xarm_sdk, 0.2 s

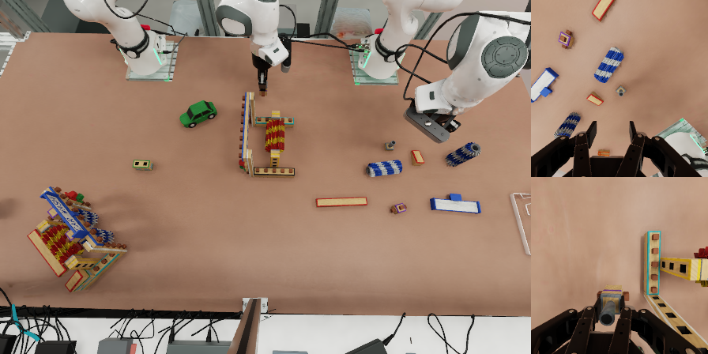R 183 7 125, 3 -1 -100, 100 -3 3, 31. L 422 513 249, -18 19 -97, -72 -69 0, 57. Camera 839 24 935, -32 0 -95, -1 100 0
right.set_servo_cartesian([182.8, 7.2, 125.1, 178.5, 0.4, 88.1])
right.set_gripper_position(301)
left.set_servo_cartesian([421.8, 513.4, 249.1, 179.9, 15.1, -46.1])
left.set_gripper_position(549)

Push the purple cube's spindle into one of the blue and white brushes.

right.set_servo_cartesian([178.9, 8.7, 166.6, 180.7, -1.3, 88.5])
right.set_gripper_position(4)
left.set_servo_cartesian([421.8, 513.4, 248.9, 180.0, 15.1, -46.1])
left.set_gripper_position(553)
